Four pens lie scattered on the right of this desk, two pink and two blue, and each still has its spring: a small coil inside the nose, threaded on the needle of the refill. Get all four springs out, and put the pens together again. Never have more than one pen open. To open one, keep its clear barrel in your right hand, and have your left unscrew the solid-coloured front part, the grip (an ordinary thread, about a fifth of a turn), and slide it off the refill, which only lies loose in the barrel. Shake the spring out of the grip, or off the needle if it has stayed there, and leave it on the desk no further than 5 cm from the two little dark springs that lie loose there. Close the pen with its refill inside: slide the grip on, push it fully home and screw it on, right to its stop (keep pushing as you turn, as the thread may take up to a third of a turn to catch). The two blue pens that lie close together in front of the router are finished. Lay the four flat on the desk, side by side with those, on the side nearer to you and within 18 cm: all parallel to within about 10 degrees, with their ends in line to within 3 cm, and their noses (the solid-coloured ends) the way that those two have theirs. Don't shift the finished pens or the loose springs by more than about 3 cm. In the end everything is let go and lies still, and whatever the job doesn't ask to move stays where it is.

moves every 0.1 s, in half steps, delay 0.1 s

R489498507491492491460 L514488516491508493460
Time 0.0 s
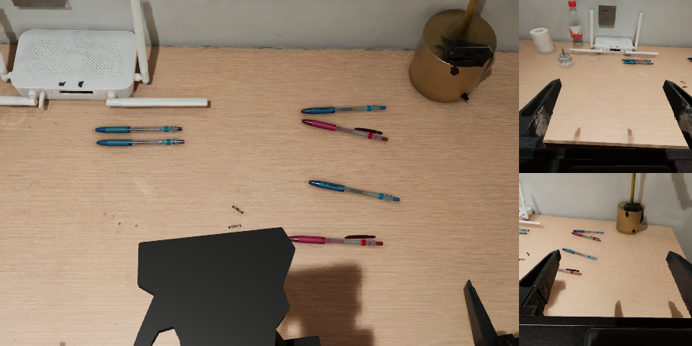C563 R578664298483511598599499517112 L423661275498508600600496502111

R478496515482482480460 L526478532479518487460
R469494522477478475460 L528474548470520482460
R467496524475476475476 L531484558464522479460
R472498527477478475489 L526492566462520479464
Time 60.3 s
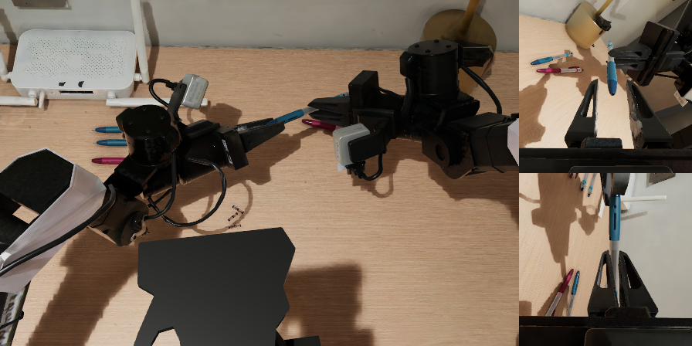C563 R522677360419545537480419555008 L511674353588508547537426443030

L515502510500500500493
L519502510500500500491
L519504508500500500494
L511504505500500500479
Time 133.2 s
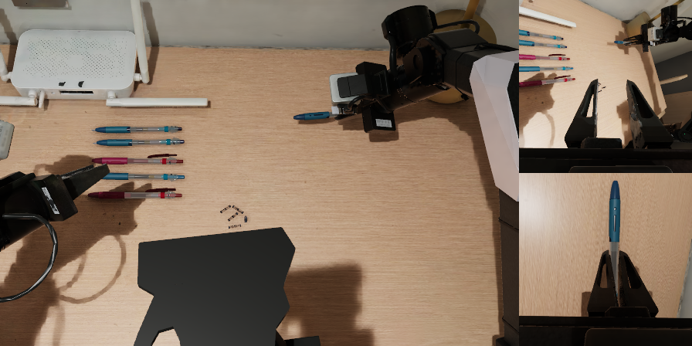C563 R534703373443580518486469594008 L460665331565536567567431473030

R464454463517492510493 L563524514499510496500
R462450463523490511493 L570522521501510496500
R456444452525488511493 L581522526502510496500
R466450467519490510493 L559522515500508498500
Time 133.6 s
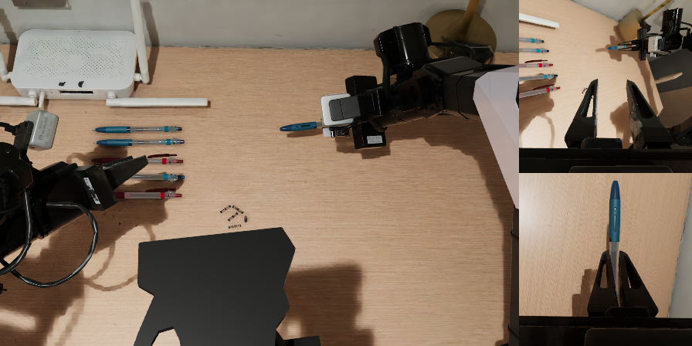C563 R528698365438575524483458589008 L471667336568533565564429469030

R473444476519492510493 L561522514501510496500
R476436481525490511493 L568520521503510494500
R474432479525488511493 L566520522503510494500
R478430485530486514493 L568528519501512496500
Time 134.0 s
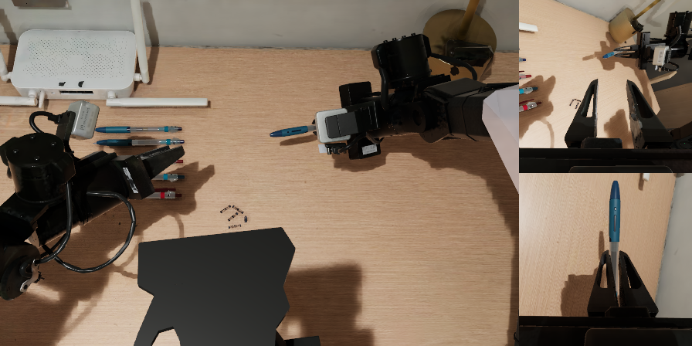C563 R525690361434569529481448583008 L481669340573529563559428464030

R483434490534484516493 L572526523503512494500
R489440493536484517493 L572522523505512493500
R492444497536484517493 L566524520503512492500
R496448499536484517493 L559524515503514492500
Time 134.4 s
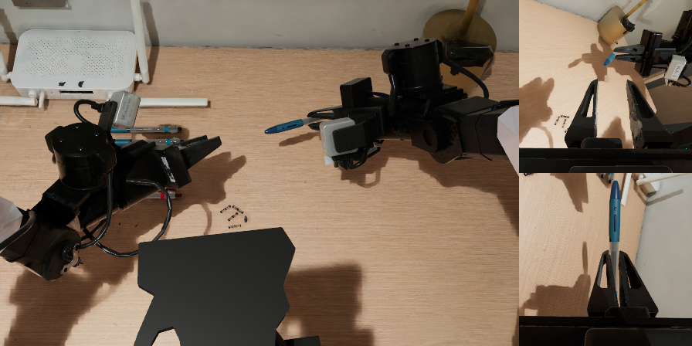C563 R523683360425556535479430568008 L492671345577523559554427458030

R496450499536484517493 L553520515505514493500
R496462499523490511493 L545520514505512493500
R498472500511496505493 L539518511505512493500
R496474499506498503493 L535516508505512493500
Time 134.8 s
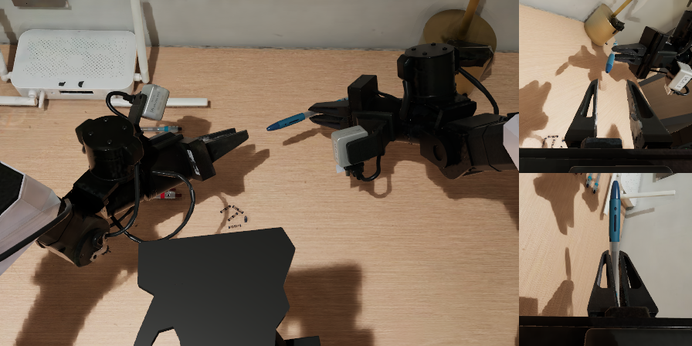C563 R523680360420548537479421557008 L500672348583515554546426450030

R496476499506498503493 L531514508505512493500
R496474499508498503493 L527512507505512493500
R494474499508498503493 L523512507505510493500
R496480499506498503493 L523512507502506496500
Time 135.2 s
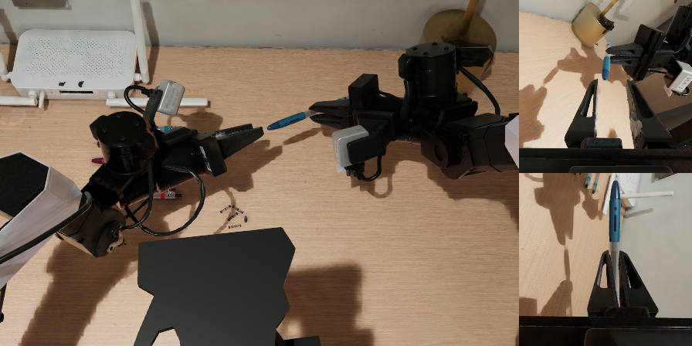C563 R523678360420547538479419556008 L505673350587508549538426444030

R498490500 L525512507
R498496500 L526508505
L522506505
L520508504
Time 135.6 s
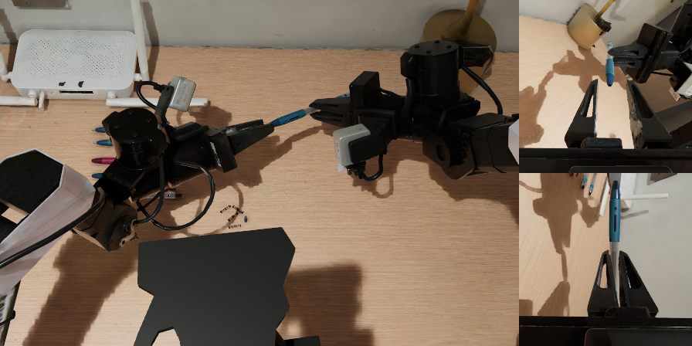C563 R523677360420546538480419555008 L508673352588507548537427443030

L518506504
L520508503
L516506502
L510506499
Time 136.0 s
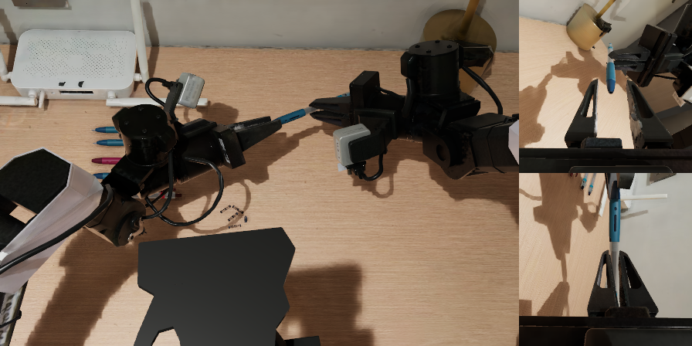C563 R523677360419546538480419555008 L511674353588507548537426443030

L506506497
L504506497
L504504497
L502502498
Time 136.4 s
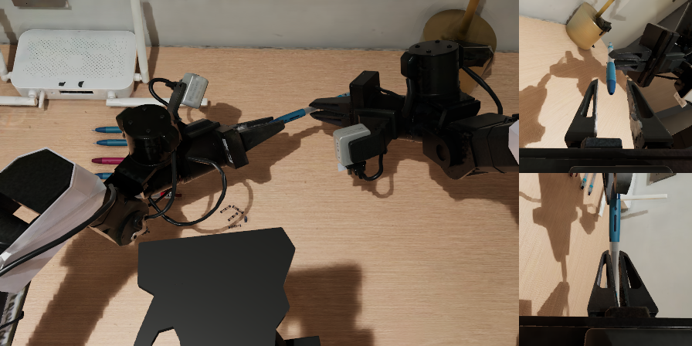C563 R523677360419546538480419555008 L511674353588508547537426443030

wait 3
L507502505500500500493
L515502512500500500493
L521504513500500500491
L521506511500500500494
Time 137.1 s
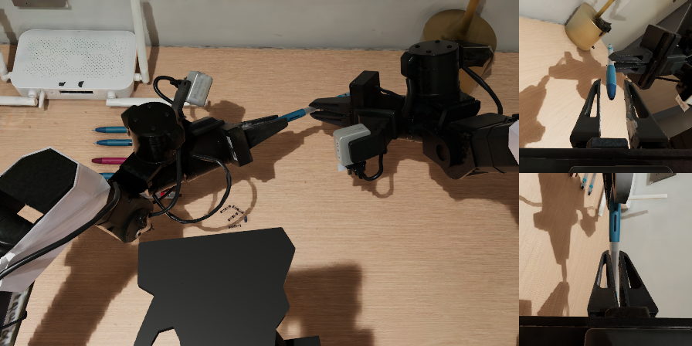C563 R523677360419546538480419555008 L513674355588507548537426443022

L513506506498500500479
L506504501498502500481
L502502500500500502491
L502502500500500502491
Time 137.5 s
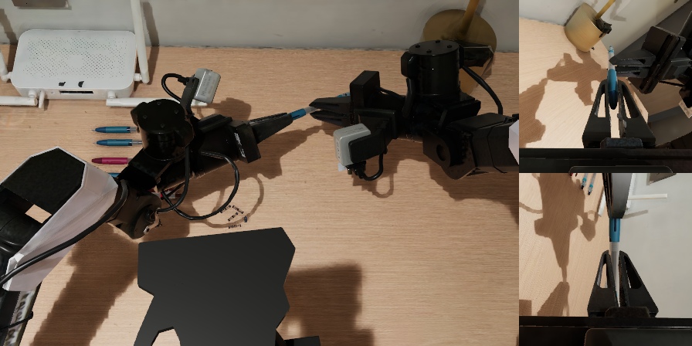C563 R523677360419546538480419555008 L515674356588508548537426444010

L502502498500500500491
L500502500473498487491
L500502500449496473491
L500502498424494460491
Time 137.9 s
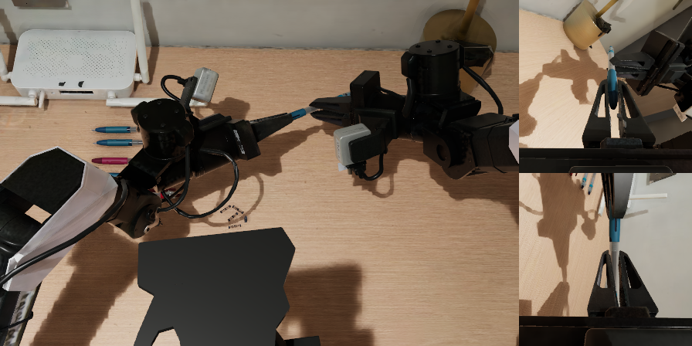C563 R523677360419546538480419555008 L515674356588508548530414459010

L500502498410492450491
L500500500404490448491
L502502500404492448491
L502500498404492448491
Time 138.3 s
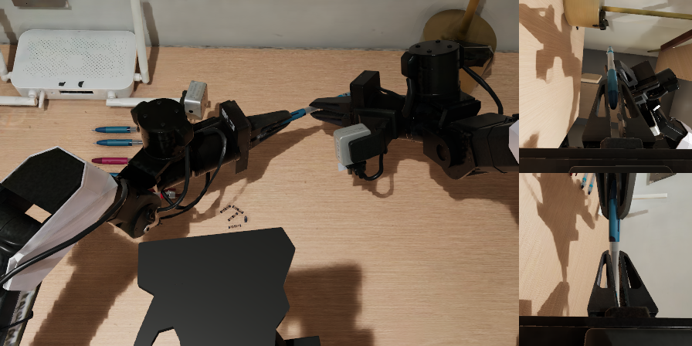C563 R523677360420546538480419555008 L515675356587508548493404529010

L500498500404492448491
L496498498447496471491
L494496497489500493491
L487494494
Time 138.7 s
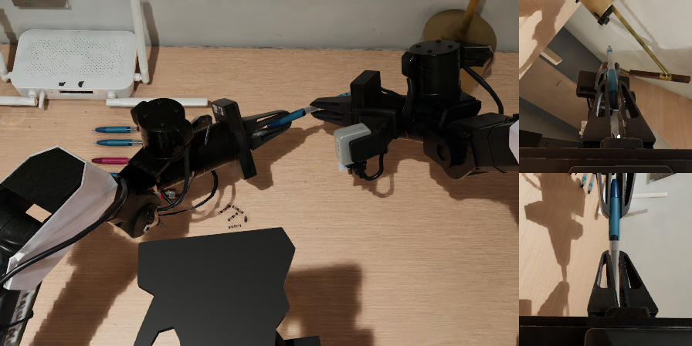C563 R523677360420546538480419555008 L515675356588508548472428564010

L481494494
L473494489
R505500505 L470494486
R507500507 L466494484
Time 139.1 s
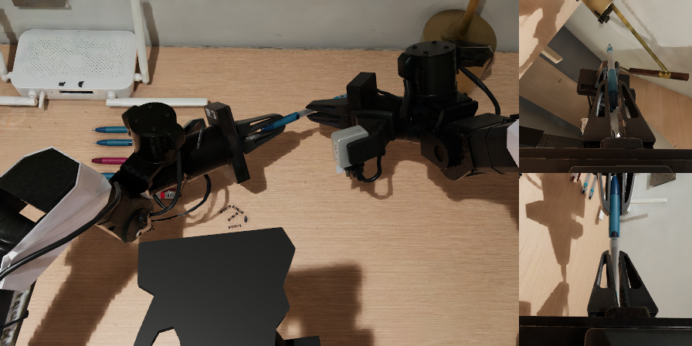C563 R522677359418545536479419555008 L511675353588508547472429564010

R505500505 L464494485
R503500504 L464492485
R504500502 L466492486
L469492488
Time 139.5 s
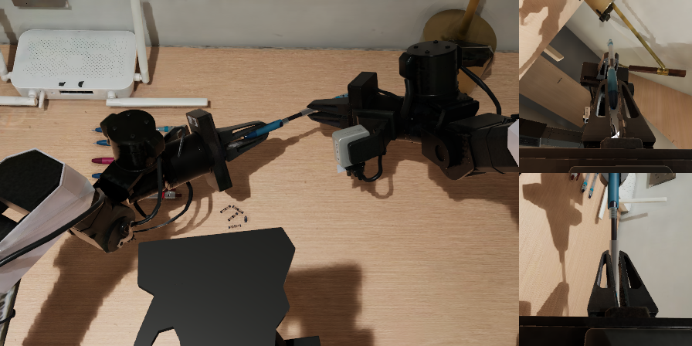C563 R522677359419545537479419554008 L506675350588508547472429565010

L475492491
L479494493
L481494494
L480494496
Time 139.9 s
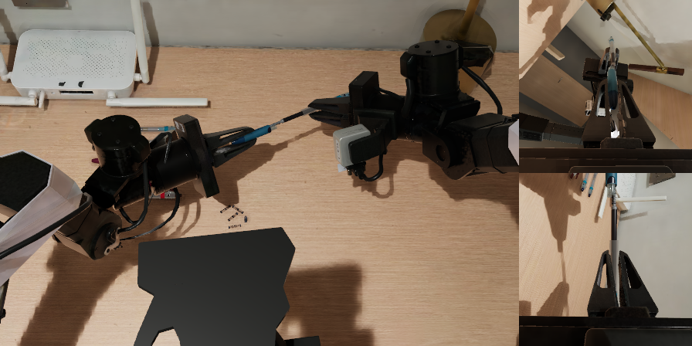C563 R522677360419545537480419554008 L503675348588509547473429565010

L480490496
L482490496
L488490498
L492492501
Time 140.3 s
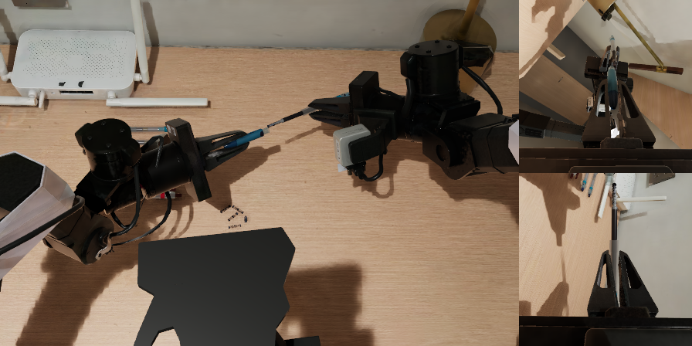C563 R522677360419545537480419554008 L500674347588509547473429565010

L494492503
L494494503
L496494503
L496494501
L496496501
L498496502
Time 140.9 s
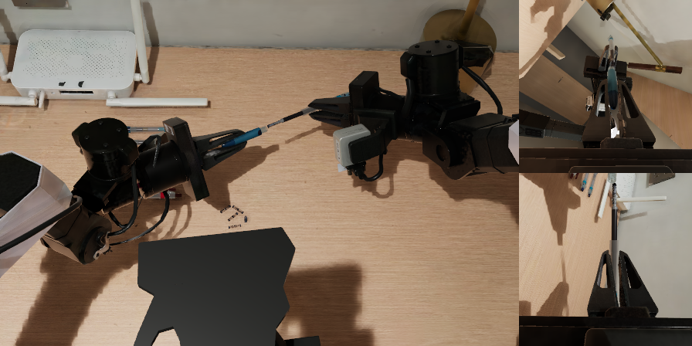C563 R522677360419545537480419554008 L500674347588508547472429564010

hold
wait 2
R499528496 L493500493513500508491
R497556492 L485500488528502516491
R485576474499500494493 L481498488530502516491
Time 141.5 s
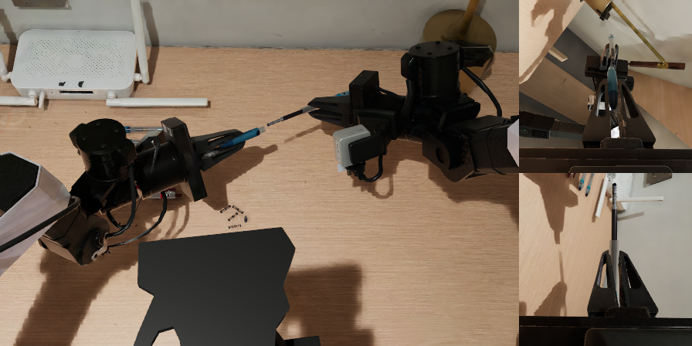C563 R522679360419543539480417552008 L499674346588509547477421557010

R475576461499498490493 L481496492527502513491
R469554458499496494493 L485496494521502511491
R469546458501498494493 L481496494525502513491
R469544458503498492493 L479496491528502516491
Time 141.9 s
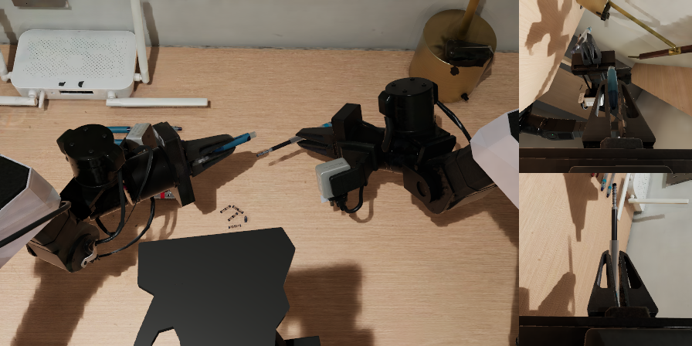C563 R518690354422547540476417551008 L496673344588508547487410541010

R476534465499496494493 L485496494517500510491
R481528471501498492493 L485496494519502510491
R483526476505500491493 L483496492529502514491
R481520475503496494493 L485498494519500508491
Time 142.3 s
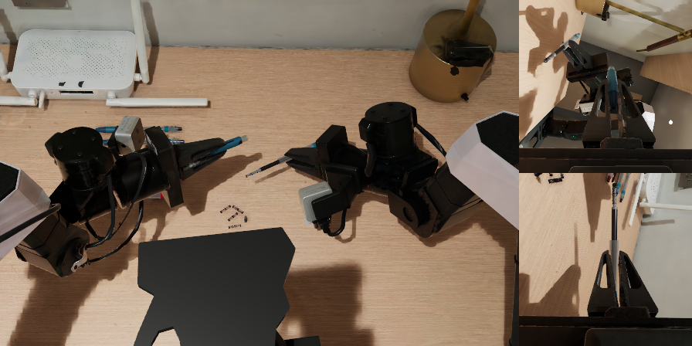C563 R515696349424550541472418549008 L492673343588508547496403525010

R485522478501496490493 L492500497532502518491
R488518484506500487493 L498500500553506529491
R488512484503498492493 L500498500536504519491
R490514483503496490493 L500500500536504521491
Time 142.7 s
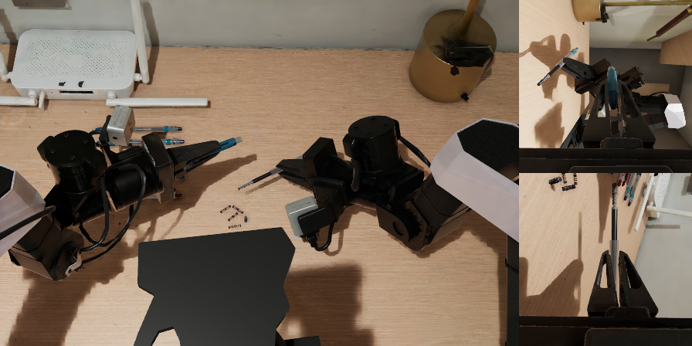C563 R512699346427554542467419547008 L492673343588508547510401498010

R492516487506498487493 L500502500549504528491
R490512487503498490493 L500500500534504518491
R492514487506498487493 L500500500532504516491
R495516489510498481493 L500502500545504524491
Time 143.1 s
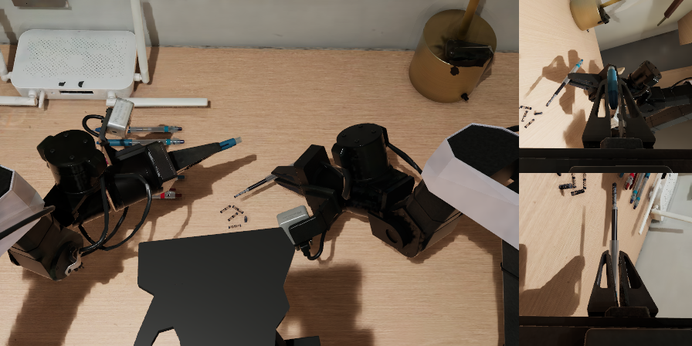C563 R512701346432558545460419544008 L491673343588508547525408469010

R492514487508496483493 L500502500540504521491
R493514489511498475493 L500504500545504526491
R497514494516498468493 L500504500559506532491
R491506493510496481493 L502504500562506534491
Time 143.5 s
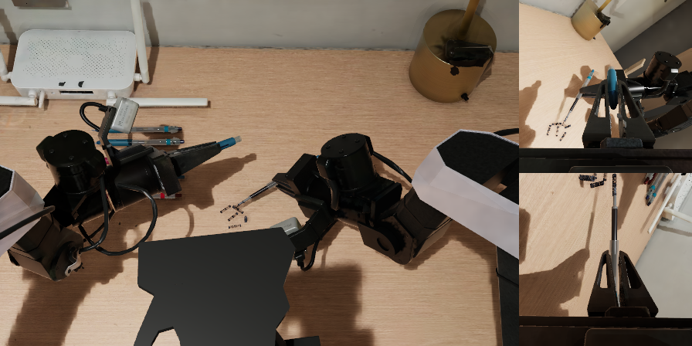C563 R512705344444566550445425537008 L491672343588508547540434436010

R490498497 L502504500562506534491
R496498499 L502502500534504520491
R496498499 L500504498505500505491
R496498499 L500504498
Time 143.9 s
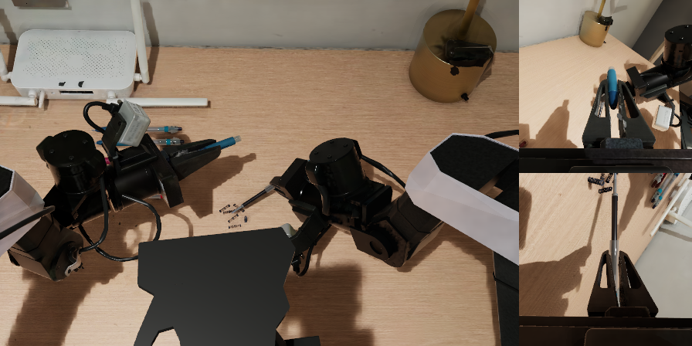C563 R511705344445566551444426535008 L491672343588508547546460421010

R496498499
hold
hold
hold
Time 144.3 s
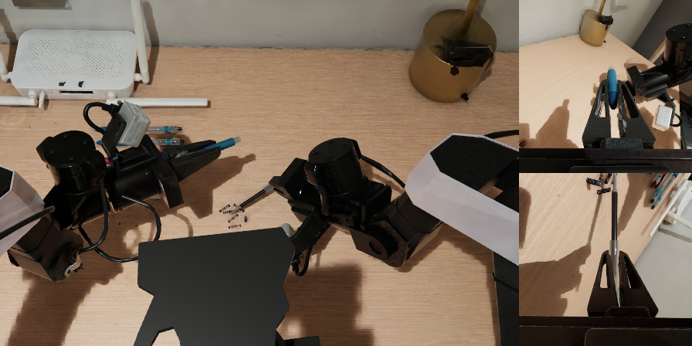C563 R511704344444566551443425535008 L491673343588508547546460421010

hold
R500496500492500515493
R500490500484500530493
R511486509479502536493
R518486514478504533493
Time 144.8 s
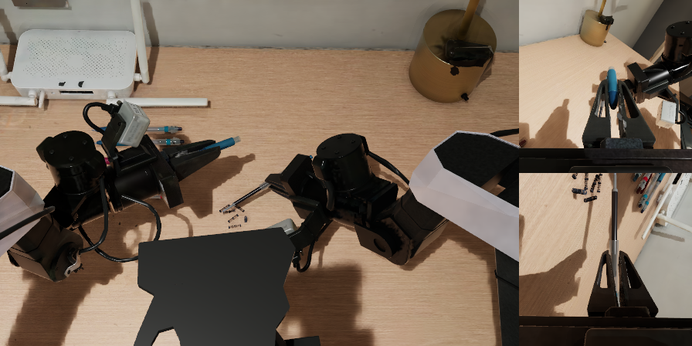C563 R510701344433559545456420540008 L491673343588508547546460421010

R530474530480504532493
R541464541482502532493
R533472538489504521493
R533468542495504511493 L504500502
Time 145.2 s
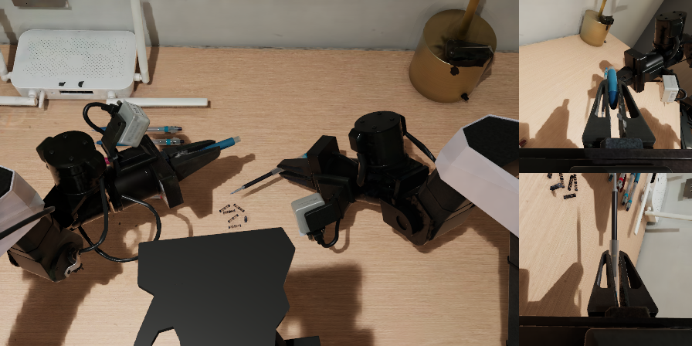C563 R515696350423550540473418550008 L491673343588508547546460421010

R531460538493500509493 L506500503
R542450552497504510493 L508500503
R533446544499504508493 L509502505
R524452533497502506493 L509504505
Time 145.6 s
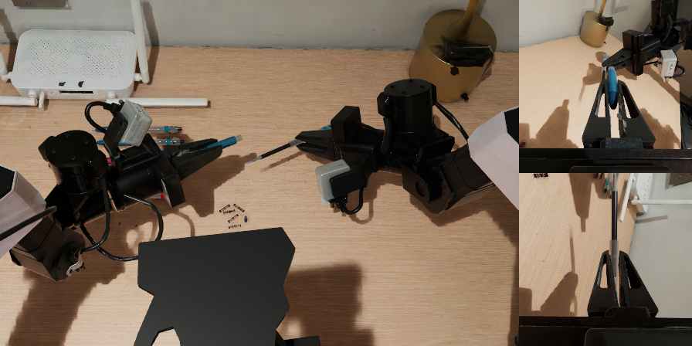C563 R520689356420548537477419554008 L492672343588508548547460421010

R515458522 L508504503
R512464518 L508504503
R507470509 L509502505
R505476507500500502493 L507504505
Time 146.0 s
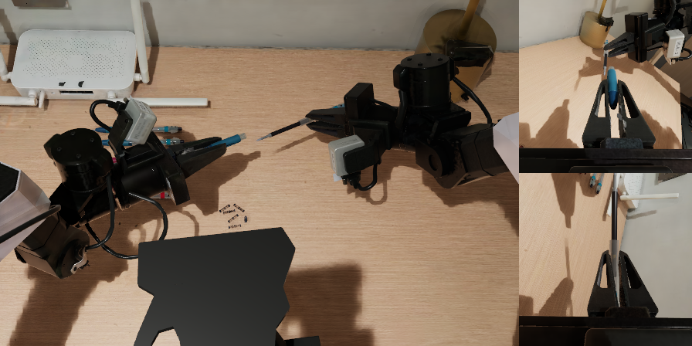C563 R522682360420547537478419555008 L493672344588508548547460421010

R504480502 L508504503
R502484502 L506504503
R502482500 L506504503
R500482500 L506502503
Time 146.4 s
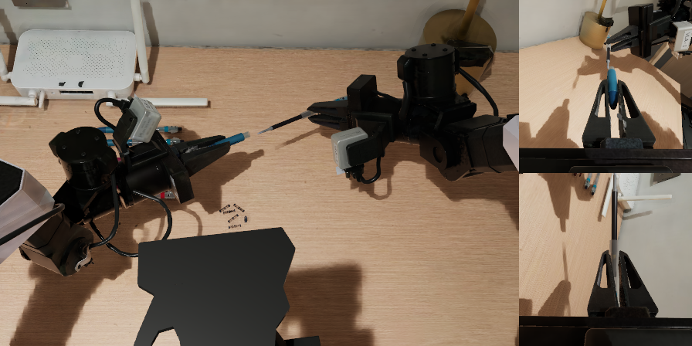C563 R522678360419546537479419555008 L494672344588508548546460421010

R500488500 L506502503
R502494502 L506502503
L509504505
L508504503
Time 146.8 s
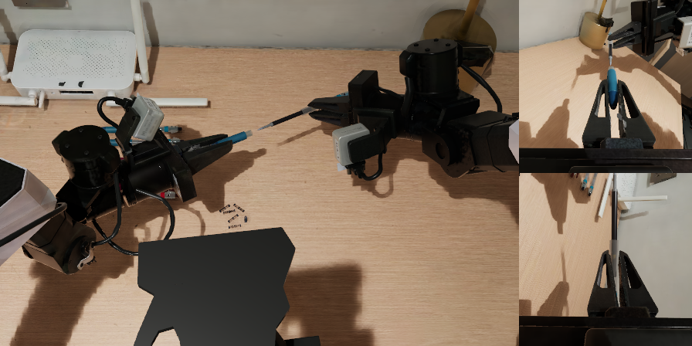C563 R522677360419546537479419554008 L495672345588508548547460421010

L504504501
hold
hold
hold
hold
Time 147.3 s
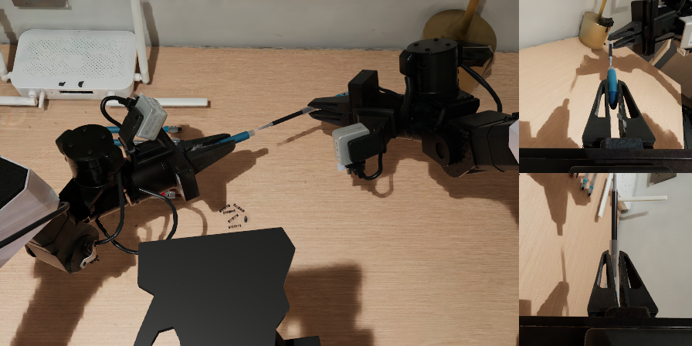C563 R522676360419546537479419554008 L496673345588508547546460421010

hold
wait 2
L504500502
L507500505
L517500510
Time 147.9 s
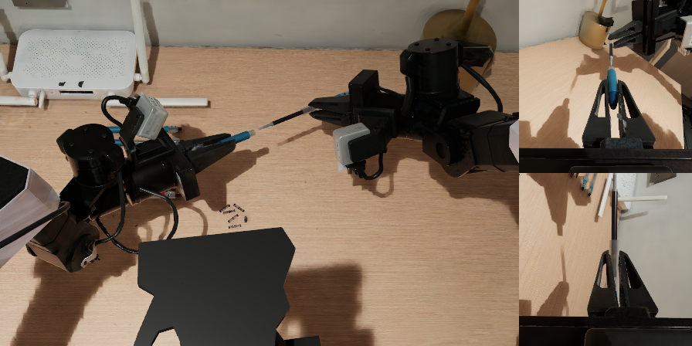C563 R523676360419546537479419554008 L496673346588508547546460421010

L525502513
L530504514
L534506514
L523506507
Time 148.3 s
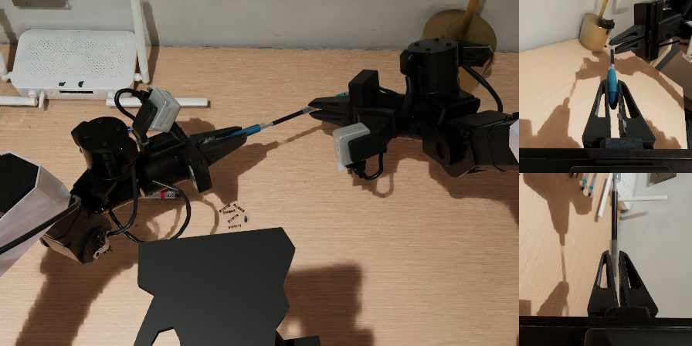C563 R523676360419546537479419554008 L501673349587508548547460421010

L520504504
L517504506
R500500500494504503493 L515502506
R500500500487508506493 L512502503
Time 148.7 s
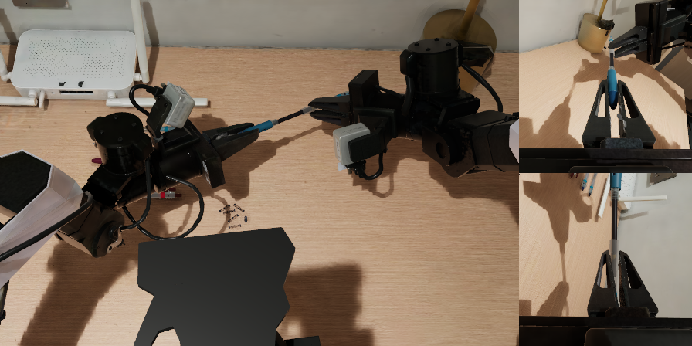C563 R523676360419546537480420556008 L504673350588508547546460421010

R500502500506498499493 L509504505
R500502498526486489493 L509504505
R500502498504498499493 L510504503
R499504496474514511493 L510502503
